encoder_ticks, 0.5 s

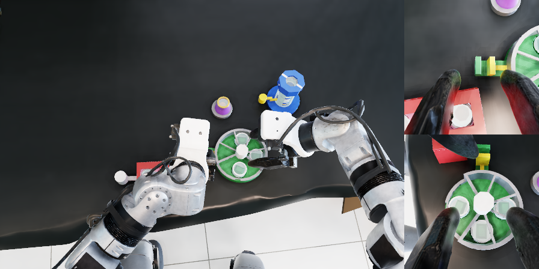R joints -59 -47 69 38 36 -6 63, 312 -85 72, -1 70 -71, 100 0 -2, 41. L joints -26 5 -29 -6 -69 53 73, 299 25 56, 61 -1 -79, -2 -100 -1, 36. Camera 91 -8 723, 35 3 -94, 9 -100 0
1376,1512,2836,2483,2459,1982,2766,41,1755,2101,1723,1976,1264,2657,2878,36

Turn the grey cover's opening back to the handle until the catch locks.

1375,1510,2834,2486,2459,1981,2768,40,1748,2099,1715,1974,1258,2658,2875,35
